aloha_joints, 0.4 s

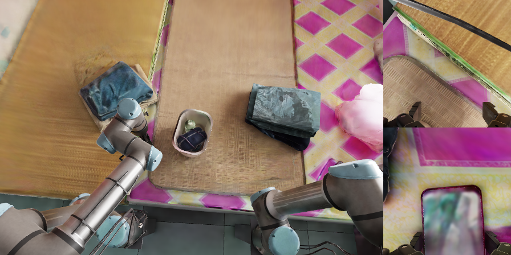R joints 19 -69 121 -142 -90 -110, 289 -753 -10, 0 0 -100, -64 77 0, 88. L joints 62 -100 121 -111 -90 26, 406 264 179, 0 0 -100, 81 58 0, 87. Camera 70 29 1253, 34 2 -94, 6 -100 0
[1.079, -1.747, 2.113, -1.933, -1.573, 0.458, 1.00, 0.336, -1.205, 2.113, -2.481, -1.571, -1.921, 1.00]

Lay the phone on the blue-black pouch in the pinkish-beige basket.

[1.079, -1.747, 2.113, -1.933, -1.573, 0.458, 1.00, 0.340, -1.202, 2.108, -2.476, -1.574, -1.919, 0.95]
